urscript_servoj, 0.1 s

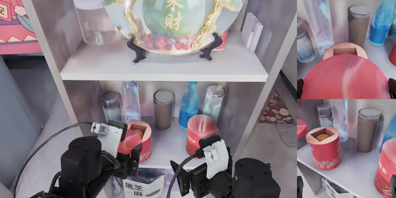R joints 15 92 17 59 -16 -5, 352 -74 158, 81 51 -27, 53 -85 0, 97. L joints -18 89 25 43 -1 0, 384 101 165, 89 -27 -36, -29 -96 0, 90. Camera 53 2 625, 74 6 -67, 6 -100 -3
servoj([0.2680, 1.6143, 0.3020, 1.0272, -0.2815, -0.0786]) # right
rq_move(3) # right
servoj([-0.3067, 1.5526, 0.4314, 0.7543, -0.0134, -0.0068]) # left
rq_move(21) # left

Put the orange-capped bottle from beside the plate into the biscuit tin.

rq_move(0) # right
servoj([-0.3058, 1.5693, 0.4494, 0.7523, -0.0106, -0.0067]) # left
rq_move(48) # left
